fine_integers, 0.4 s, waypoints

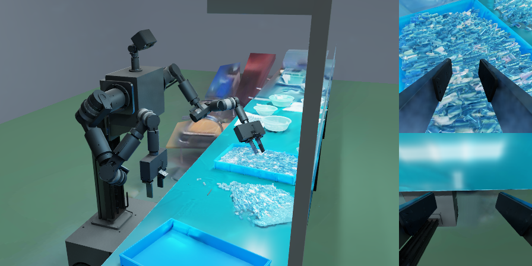R 296 -414 81, 0 -1 -100, -1 -100 1, 86. L 615 165 75, 56 -42 -71, -59 -81 1, 37. Camera 954 -1675 846, -32 88 -34, 94 34 0
29584,-41366,8136,31339,-172,-49,8600,61485,16499,7537,25708,-8341,10496,3681

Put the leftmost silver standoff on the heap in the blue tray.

29584,-41366,8136,31348,-154,-56,8600,61548,16471,9992,25708,-8337,10497,3646
